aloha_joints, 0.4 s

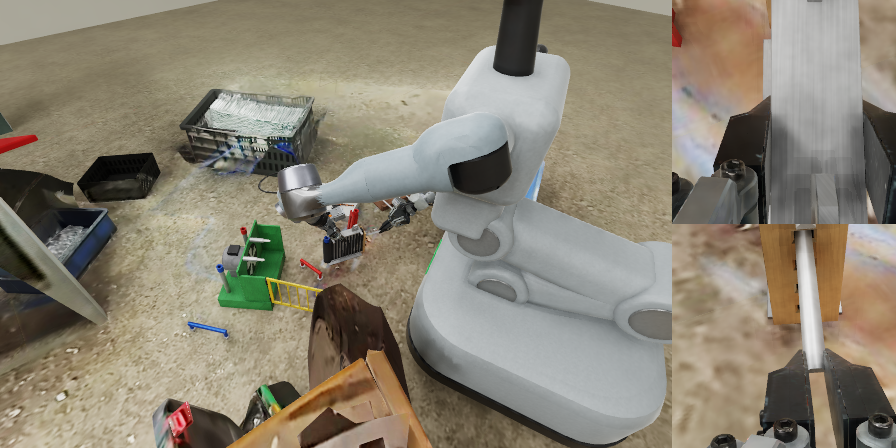R joints -69 37 -29 85 28 20 -3, 273 -150 82, 52 64 -57, 77 -64 0, 8. L joints -2 -75 88 -55 -28 -17 50, 374 -29 108, -36 -44 -82, -77 63 0, 29. Camera -36 773 1090, 34 -62 -71, -88 -48 0
[-0.042, -1.301, 1.543, -0.965, -0.486, -0.293, 0.878, 0.29, -1.209, 0.639, -0.511, 1.477, 0.492, 0.345, -0.055, 0.08]

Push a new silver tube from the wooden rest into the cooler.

[-0.042, -1.301, 1.543, -0.965, -0.486, -0.293, 0.878, 0.00, -1.190, 0.648, -0.510, 1.504, 0.494, 0.287, -0.050, 0.00]
